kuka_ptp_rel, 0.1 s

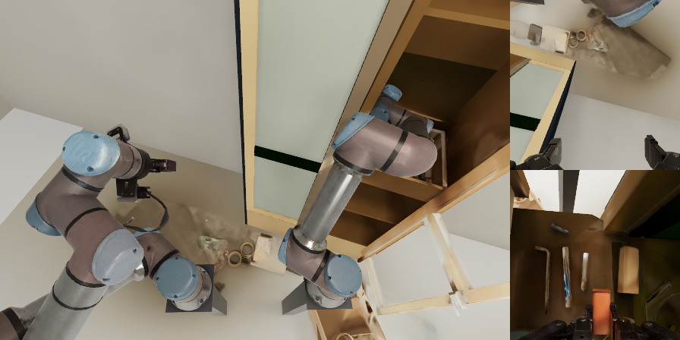R joints 57 -53 82 -104 -80 -14, 620 -446 39, -12 28 -95, 36 91 23, 19. L joints 49 -146 113 -78 -73 -36, 261 303 418, 45 0 -89, 1 100 0, 87. Camera -136 33 1062, 52 -2 -86, -2 -100 1

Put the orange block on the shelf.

R: PTP_REL {A1 0.01, A2 -0.01, A3 0.01, A4 0.02, A5 -0.02, A6 -0.12}
R: GRIP(38.3)
